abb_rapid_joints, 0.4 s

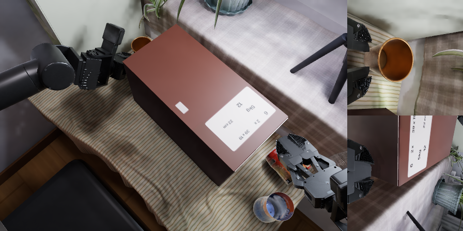R joints -20 -36 14 -61 -11 -20 63, 523 -248 172, 42 81 -41, 90 -36 23, 0. L joints 1 19 -11 -96 36 33 28, 496 280 37, 73 15 -67, 20 -98 0, 27. Camera 189 -185 768, 30 28 -91, 68 -73 0
T_ROB_R: MoveAbsJ [-20.1,-36.3,13.8,-61.3,-11.1,-20.2,62.9], vmax, fine, tool0;
T_ROB_R: g_MoveTo 0.0;
T_ROB_L: MoveAbsJ [1.3,19.4,-10.6,-96.1,36.3,33.2,28.0], vmax, fine, tool0;
T_ROB_L: g_MoveTo 26.7;

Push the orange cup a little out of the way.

T_ROB_L: MoveAbsJ [-3.4,19.8,-13.0,-91.7,38.3,32.4,29.5], vmax, fine, tool0;
T_ROB_L: g_MoveTo 26.8;
